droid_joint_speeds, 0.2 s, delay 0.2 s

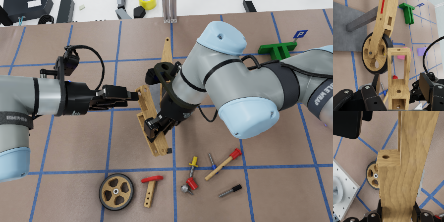R joints 109 -86 106 -104 -60 -17, 364 36 238, -25 44 -86, 50 -70 -51, 39. L joints -80 -77 -128 -54 37 5, 444 103 289, 25 -76 -60, -12 -64 76, 58. Camera 179 -17 801, 41 4 -91, -2 -100 -6

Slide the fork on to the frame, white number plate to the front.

[0.00, 0.00, 0.00, 0.00, 0.00, 0.00, 1.00, 0.00, 0.00, 0.00, 0.00, 0.00, 0.00, 0.33]
